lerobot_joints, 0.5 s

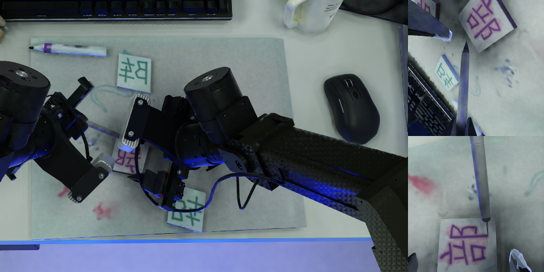R joints 35 106 55 -1 -28 -32, 299 7 37, 14 68 -72, 98 -22 -2, 71. L joints -31 84 47 -11 4 110, 326 94 91, 49 -42 -77, -45 63 -63, 8. Camera -2 -1 874, 37 -9 -93, -1 -100 9
{"right_j1.pos": 35.5, "right_j2.pos": 106.3, "right_j3.pos": 55.1, "right_j4.pos": -1.5, "right_j5.pos": -27.5, "right_j6.pos": -32.3, "right_grip.pos": 80, "left_j1.pos": -30.6, "left_j2.pos": 84.4, "left_j3.pos": 47.4, "left_j4.pos": -10.6, "left_j5.pos": 4.4, "left_j6.pos": 109.7, "left_grip.pos": 9}

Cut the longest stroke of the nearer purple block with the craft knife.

{"right_j1.pos": 35.5, "right_j2.pos": 106.5, "right_j3.pos": 55.3, "right_j4.pos": -1.0, "right_j5.pos": -27.3, "right_j6.pos": -32.6, "right_grip.pos": 79, "left_j1.pos": -30.3, "left_j2.pos": 84.7, "left_j3.pos": 47.4, "left_j4.pos": -10.6, "left_j5.pos": 5.6, "left_j6.pos": 110.1, "left_grip.pos": 0}
